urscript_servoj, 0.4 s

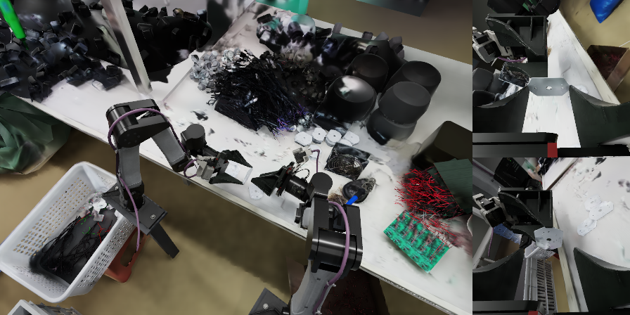R joints 23 115 43 71 -67 45, 285 -6 125, 0 100 -1, 69 0 -72, 77. L joints -22 106 24 80 68 46, 267 44 117, 1 -100 -1, -72 1 -69, 61. Camera -92 -187 908, 43 31 -85, 59 -81 0
servoj([0.4070, 2.0157, 0.7535, 1.2390, -1.1656, 0.7814]) # right
rq_move(29) # right
servoj([-0.3825, 1.8520, 0.4165, 1.3965, 1.1809, 0.8029]) # left
rq_move(75) # left

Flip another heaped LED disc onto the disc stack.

rq_move(32) # right
servoj([-0.3641, 1.8394, 0.4386, 1.4018, 1.2035, 0.7744]) # left
rq_move(107) # left
